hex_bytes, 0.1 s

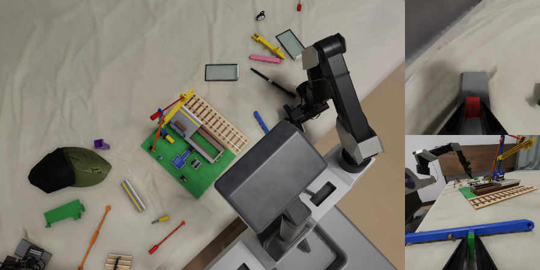R 277 1040 239, -78 45 -43, -43 11 89, 8. L -586 1030 -201, -44 87 21, 43 1 90, 16. Camera 1060, 0 98 21, 100 0 0

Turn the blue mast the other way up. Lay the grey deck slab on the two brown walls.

83180F7D782E7327E4FFF80380C7617FA7D17F2FFF
